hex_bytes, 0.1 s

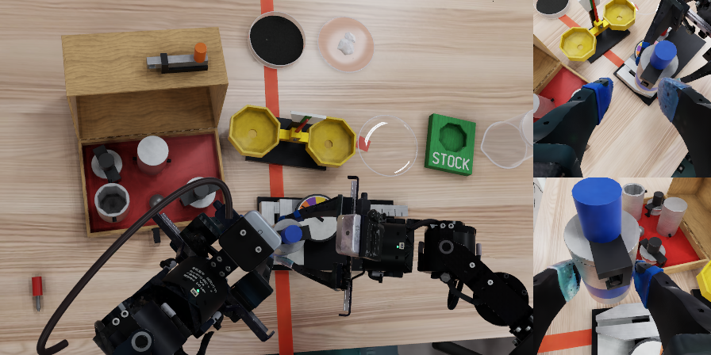R 172 747 83, -93 37 9, 9 -1 100, 40. L 123 675 78, 59 61 52, 68 -3 -73, 37. Camera 873, 20 96 21, 98 -20 0

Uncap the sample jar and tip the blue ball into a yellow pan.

8007EF8067F97F9804FFF8138258027E082583199E
